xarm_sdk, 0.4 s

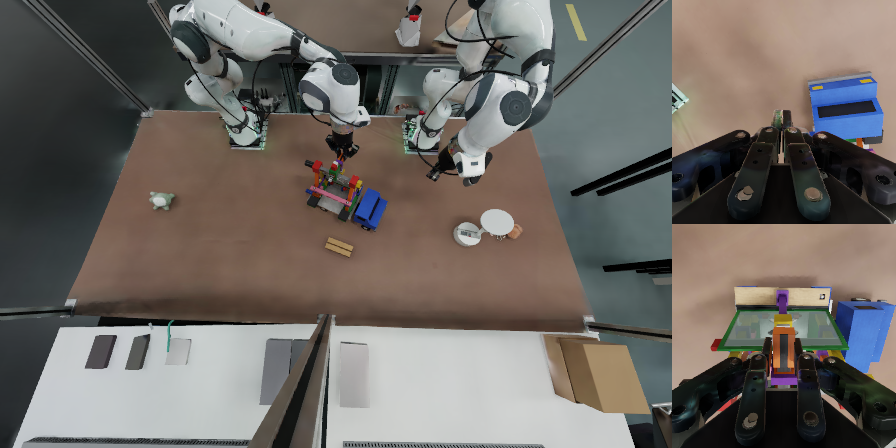R 337 42 306, 0 1 -100, 41 91 1, 22. L 450 368 364, -13 -7 -99, 82 -57 -7, 0. Camera 877 25 1053, -31 0 -95, -2 100 0
right.set_servo_cartesian([336.5, 41.6, 306.5, 179.4, -0.4, 155.6])
right.set_gripper_position(221)
left.set_servo_cartesian([450.0, 367.6, 364.5, -176.1, 7.6, 55.4])
left.set_gripper_position(0)

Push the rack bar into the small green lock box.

right.set_servo_cartesian([343.5, 34.9, 305.5, 179.7, 0.5, 155.5])
right.set_gripper_position(0)
left.set_servo_cartesian([453.6, 367.3, 364.5, -176.0, 7.7, 55.5])
